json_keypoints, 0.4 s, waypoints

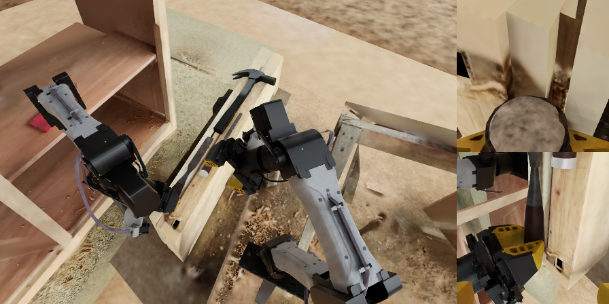R 49 -110 306, -11 71 -69, 4 -69 -72, 70. L -38 7 195, 28 -27 -92, -6 95 -29, 34. Camera -253 -283 831, 55 28 -79, 46 -89 0
{"right": {"points": [62.7, -195.3, 388.8, 47.2, -78.7, 337.9, 51.1, -141.1, 273.3]}, "left": {"points": [-71.3, 39.5, 305.8, -39.3, 33.1, 187.3, -36.2, -18.1, 203.1]}}

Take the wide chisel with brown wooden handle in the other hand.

{"right": {"points": [67.0, -199.3, 372.3, 48.3, -85.1, 317.4, 51.6, -149.6, 255.3]}, "left": {"points": [-76.0, 42.5, 299.1, -43.1, 21.2, 185.3, -42.2, 2.0, 190.9]}}
